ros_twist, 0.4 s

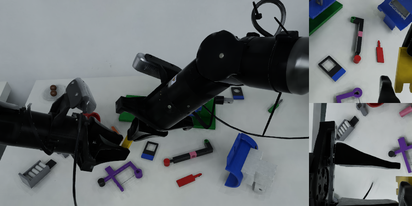R 272 75 178, 10 63 -77, 19 -78 -60, 3. L 261 107 154, 20 -78 -59, -90 -39 21, 35. Camera -12 20 547, 69 4 -72, 0 -100 -5

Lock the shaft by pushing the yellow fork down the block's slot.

right_twist: {linear: {x: 0.000, y: 0.000, z: 0.000}, angular: {x: 0.00, y: 0.00, z: 0.00}}
right_gripper: {position: 0.000}
left_twist: {linear: {x: -0.012, y: 0.056, z: 0.042}, angular: {x: 0.00, y: 0.00, z: 0.00}}
left_gripper: {position: 0.036}
